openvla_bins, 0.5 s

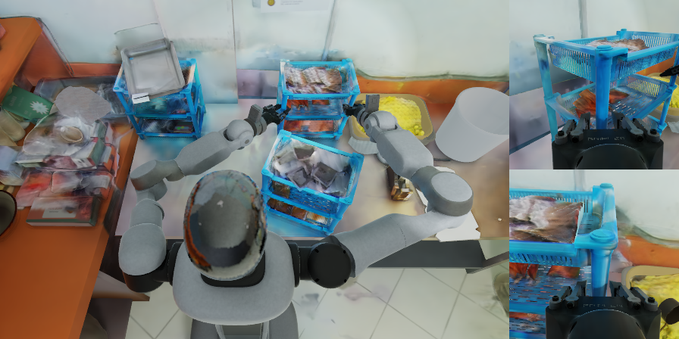R 396 -275 1293, -8 -43 90, 100 -8 5, 35. L 133 -263 1289, 63 -46 63, 75 57 -34, 35. Camera 1193, 0 -51 -86

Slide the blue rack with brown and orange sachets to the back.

128 128 128 128 128 128 99 128 128 127 129 129 128 100
